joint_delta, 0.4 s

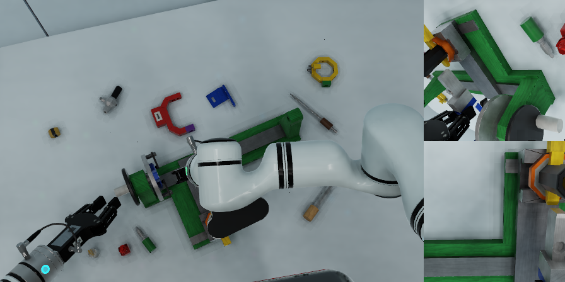R joints 69 118 -137 -70 -140 -76 69, 333 23 94, 25 6 -97, -15 99 2, 22. L joints 9 -95 108 69 -125 -48 253, 306 196 108, 55 -67 -50, 37 73 -57, 31. Camera 112 49 1063, 26 -7 -96, -26 -97 0

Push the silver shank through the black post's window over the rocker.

R512483464479523509536478 L500500500500500500500501
